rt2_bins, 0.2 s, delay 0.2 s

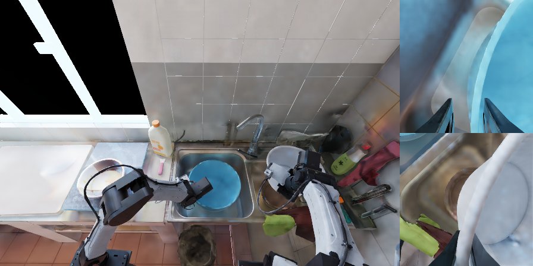R 279 -381 314, 39 -4 -92, 75 -57 34, 9. L 299 4 116, 43 6 -90, 53 -83 19, 29. Camera -54 -65 964, 68 5 -73, 7 -100 0

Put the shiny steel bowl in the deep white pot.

0 124 165 132 127 128 121 255 124 135 153 128 128 128 178
